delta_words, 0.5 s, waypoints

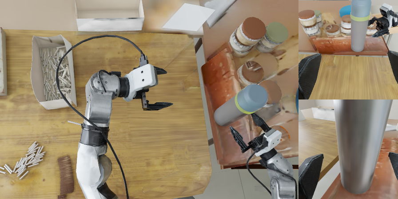R 412 792 212, -55 8 83, 84 2 55, 82. L 137 649 255, 95 27 14, 14 1 -99, 81. Camera 876, 14 94 32, 99 -14 0

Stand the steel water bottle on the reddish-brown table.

R right 18 up 1 near 13 tipnear 1 cw 2 tipright 1 open 1 L right 0 open 1
